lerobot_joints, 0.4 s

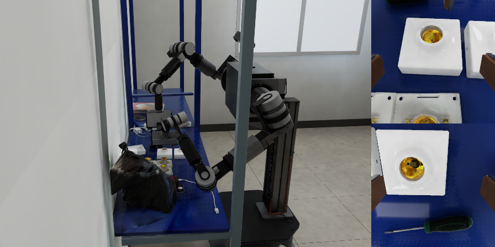R joints -141 -115 -63 68 -8 57 -47, 478 -15 99, -1 1 -100, 100 -6 -1, 74. L joints 30 77 134 97 100 85 23, 453 52 89, -2 -73 -68, -100 2 0, 74. Camera 526 1773 847, -10 -93 -34, -99 11 0
{"right_j1.pos": -141.5, "right_j2.pos": -114.6, "right_j3.pos": -62.7, "right_j4.pos": 67.7, "right_j5.pos": -8.2, "right_j6.pos": 57.3, "right_j7.pos": -47.0, "right_grip.pos": 99, "left_j1.pos": 29.9, "left_j2.pos": 77.2, "left_j3.pos": 134.1, "left_j4.pos": 97.3, "left_j5.pos": 99.9, "left_j6.pos": 84.7, "left_j7.pos": 23.1, "left_grip.pos": 100}

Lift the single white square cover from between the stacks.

{"right_j1.pos": -146.9, "right_j2.pos": -114.4, "right_j3.pos": -67.8, "right_j4.pos": 57.5, "right_j5.pos": -6.4, "right_j6.pos": 62.7, "right_j7.pos": -57.9, "right_grip.pos": 100, "left_j1.pos": 29.9, "left_j2.pos": 77.2, "left_j3.pos": 134.1, "left_j4.pos": 97.3, "left_j5.pos": 99.9, "left_j6.pos": 84.7, "left_j7.pos": 23.1, "left_grip.pos": 100}
